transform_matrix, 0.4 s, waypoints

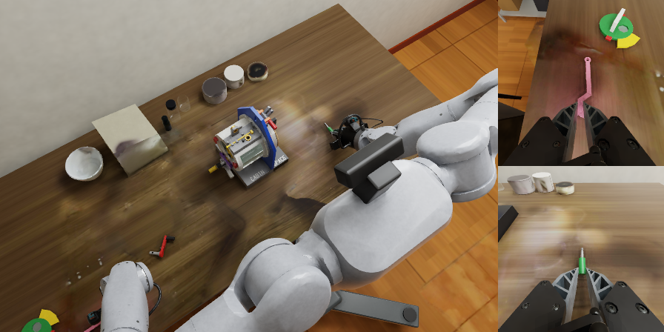R 332 -307 26, 71 -3 -71, -4 -100 0, 10. L 213 567 27, 0 47 -88, 100 3 1, 8. Camera -34 286 1134, 35 -23 -91, -56 -83 0
right matrix: 0.707 -0.035 0.706 0.332 -0.024 -0.999 -0.026 -0.307 0.707 0.001 -0.707 0.026; gripper: 0.010
left matrix: -0.031 1.000 -0.003 0.213 0.884 0.029 0.467 0.567 0.467 0.012 -0.884 0.027; gripper: 0.008

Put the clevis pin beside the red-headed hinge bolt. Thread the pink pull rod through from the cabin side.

right matrix: 0.631 -0.043 0.775 0.336 -0.269 -0.949 0.166 -0.267 0.728 -0.313 -0.610 0.069; gripper: 0.000
left matrix: 0.157 0.936 0.315 0.245 0.764 -0.318 0.562 0.506 0.626 0.152 -0.765 0.060; gripper: 0.000
